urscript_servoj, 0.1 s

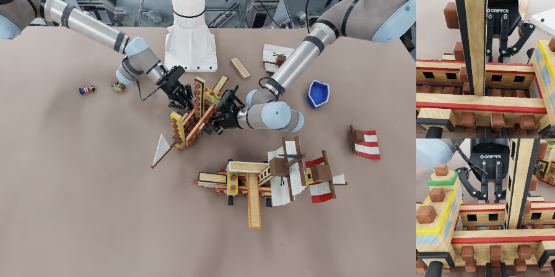R joints 11 -62 78 -16 72 24, 349 -4 22, 46 64 -62, 81 -59 -1, 13. L joints -37 -132 -55 -158 -148 35, 411 82 24, -39 -54 -75, -83 55 3, 13. Camera 803 7 704, -42 7 -91, 6 100 5
servoj([0.1838, -1.0822, 1.3589, -0.2722, 1.2608, 0.4235]) # right
rq_move(216) # right
servoj([-0.6435, -2.3099, -0.9635, -2.7611, -2.5836, 0.6106]) # left
rq_move(216) # left

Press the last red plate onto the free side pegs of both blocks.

rq_move(255) # right
servoj([-0.6382, -2.3120, -0.9680, -2.7592, -2.5795, 0.6086]) # left
rq_move(254) # left
